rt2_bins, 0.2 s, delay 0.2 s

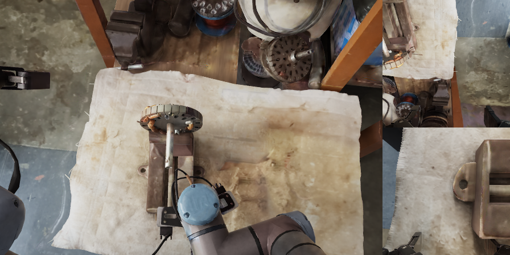R 214 -11 12, 0 0 -100, 99 10 0, 87. L 371 322 438, 51 -1 -86, -1 100 -2, 88. Camera 75 -14 1010, 38 5 -92, 12 -99 0

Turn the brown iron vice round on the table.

0 126 137 128 128 128 121 1 128 128 128 128 128 128 0
